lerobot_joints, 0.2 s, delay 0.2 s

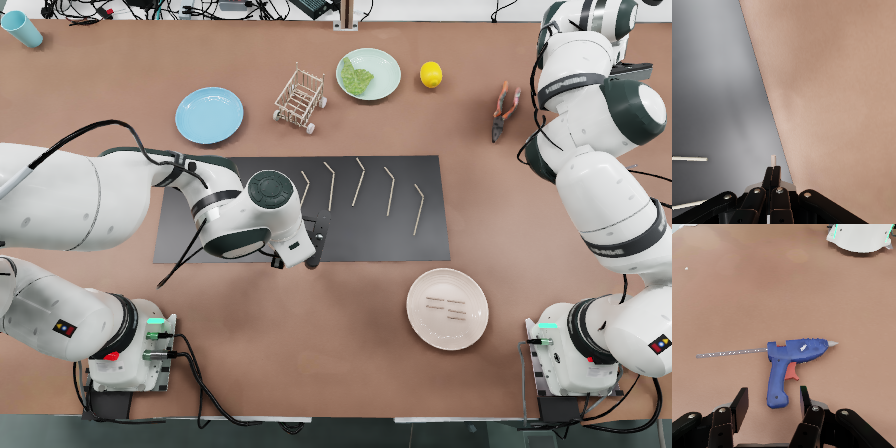R joints -145 -73 112 -77 37 76 133, 527 -657 93, -66 -15 -74, -22 98 0, 54. L joints -25 -2 -42 -152 1 148 36, 179 153 97, 2 3 -100, -97 23 -1, 3. Camera -105 33 1017, 36 0 -93, 1 -100 0
{"right_j1.pos": -145.1, "right_j2.pos": -73.1, "right_j3.pos": 112.0, "right_j4.pos": -76.9, "right_j5.pos": 36.8, "right_j6.pos": 76.4, "right_j7.pos": 132.8, "right_grip.pos": 61, "left_j1.pos": -25.2, "left_j2.pos": -2.2, "left_j3.pos": -41.7, "left_j4.pos": -152.2, "left_j5.pos": 0.6, "left_j6.pos": 148.4, "left_j7.pos": 36.0, "left_grip.pos": 4}

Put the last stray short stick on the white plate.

{"right_j1.pos": -145.1, "right_j2.pos": -73.1, "right_j3.pos": 112.0, "right_j4.pos": -76.9, "right_j5.pos": 36.8, "right_j6.pos": 76.4, "right_j7.pos": 132.8, "right_grip.pos": 61, "left_j1.pos": -30.4, "left_j2.pos": 11.5, "left_j3.pos": -42.2, "left_j4.pos": -139.4, "left_j5.pos": 12.1, "left_j6.pos": 144.9, "left_j7.pos": 20.1, "left_grip.pos": 0}
